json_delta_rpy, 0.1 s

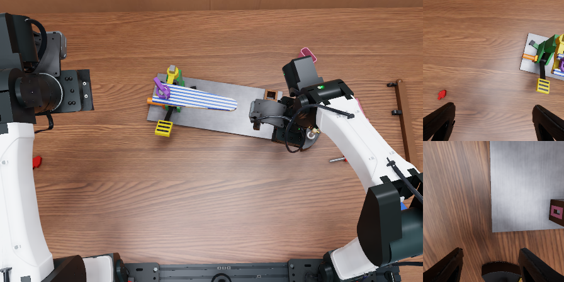R 332 -141 98, 12 18 -98, 98 -20 8, 52. L 331 286 323, 48 3 -88, 6 -100 0, 69. Camera 27 32 912, 33 -1 -95, -2 -100 0

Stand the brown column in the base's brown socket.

{"right": {"position": {"x": -0.4, "y": -2.6, "z": 1.7}, "rotation": {"roll": 3.5, "pitch": -0.9, "yaw": 0.3}, "grip": 0.55}, "left": {"grip": 0.75}}
